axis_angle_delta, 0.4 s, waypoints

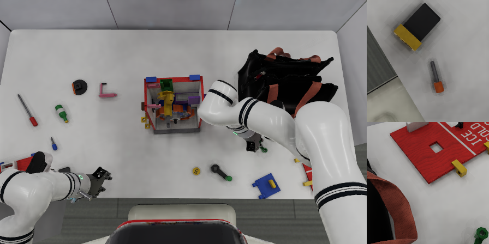R 297 -242 43, -12 -48 -87, -96 27 -2, 10. L 176 219 75, 6 -15 -99, 85 -51 13, 31. Camera 147 -11 866, 25 0 -97, -1 -100 0

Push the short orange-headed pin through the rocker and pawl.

right position: 0.0 0.0 0.0; rotation: -0.95 0.23 0.20 0.1; gripper: 0.0
left position: -0.7 1.3 -0.2; rotation: 0.15 0.42 0.90 17.2; gripper: 3.1
